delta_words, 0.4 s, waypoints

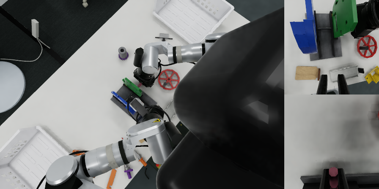R 0 907 249, -13 98 -16, 76 0 -65, 16. L 25 731 54, -10 92 38, 70 -21 68, 19. Camera 932, 0 98 19, 100 0 0

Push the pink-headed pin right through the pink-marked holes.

R left 4 near 6 tipaway 0 close 16 L right 0 tipaway 0 close 1
